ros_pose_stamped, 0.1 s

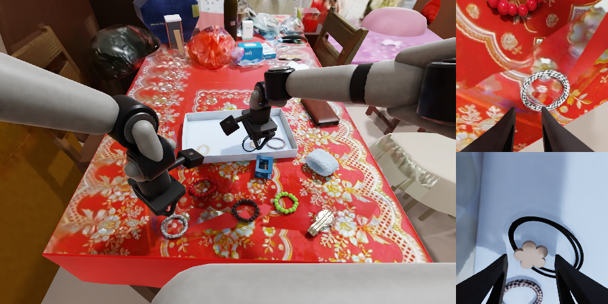R 564 -24 20, 1 0 -100, 94 34 1, 44. L 318 197 55, 1 -1 -100, -67 -75 0, 24. Base. Camera 64 60 493, 70 0 -72, 0 -100 -1
right_pose: {position: {x: 0.5645, y: -0.0243, z: 0.0204}, orientation: {x: 0.574, y: 0.819, z: 0.005, w: 0.004}}
right_gripper: {position: 0.0441}
left_pose: {position: {x: 0.3182, y: 0.1970, z: 0.0552}, orientation: {x: 0.935, y: -0.356, z: 0.005, w: 0.002}}
left_gripper: {position: 0.0238}
base: {forward: 0.0000, left: 0.0000, turn_left: 0.000}

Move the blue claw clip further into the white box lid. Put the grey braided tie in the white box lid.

right_pose: {position: {x: 0.5629, y: -0.0203, z: 0.0242}, orientation: {x: 0.571, y: 0.821, z: 0.008, w: 0.003}}
left_pose: {position: {x: 0.3182, y: 0.1971, z: 0.0553}, orientation: {x: 0.935, y: -0.356, z: 0.006, w: 0.002}}
left_gripper: {position: 0.0244}
